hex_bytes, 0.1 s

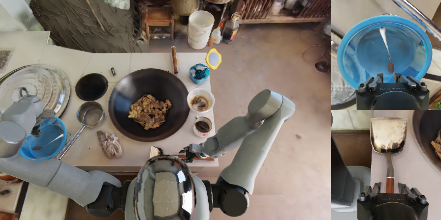R 62 1186 238, -53 85 4, 7 0 100, 42. L -722 1016 330, -40 91 -12, 28 0 -96, 25. Camera 1210, -2 91 42, 100 2 0

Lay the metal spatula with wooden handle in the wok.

80A8047FC7F6802807FFF800800800800800800C06
